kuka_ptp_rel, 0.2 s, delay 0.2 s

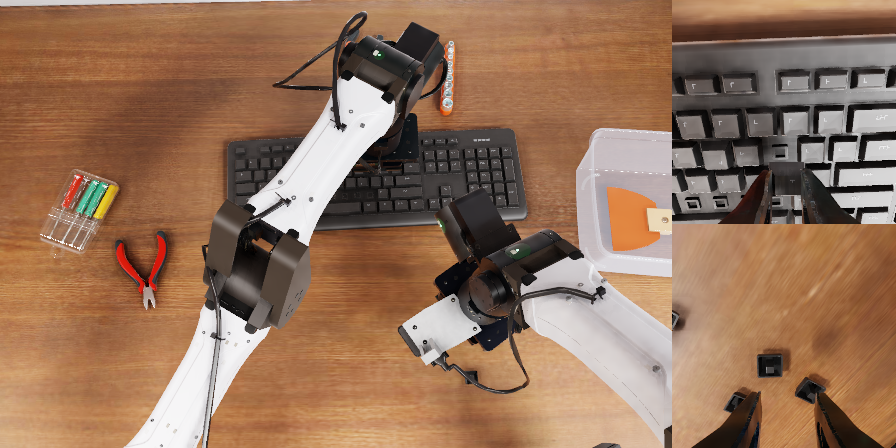R joints 25 85 46 -46 0 -100, 227 -141 57, 8 5 -100, 82 56 10, 27. L joints -35 158 158 -85 -1 -33, 445 -41 49, 6 -2 -100, -1 -100 2, 15. Camera 27 35 897, 36 -2 -93, -3 -100 1

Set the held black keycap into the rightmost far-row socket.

R: PTP_REL {A1 -0.01, A2 1.43, A3 -0.06, A4 0.65, A5 0.28, A6 0.00}
R: GRIP(26.2)
L: PTP_REL {A1 0.04, A2 -0.16, A3 -0.35, A4 0.13, A5 0.20, A6 0.17}
L: GRIP(12.4)
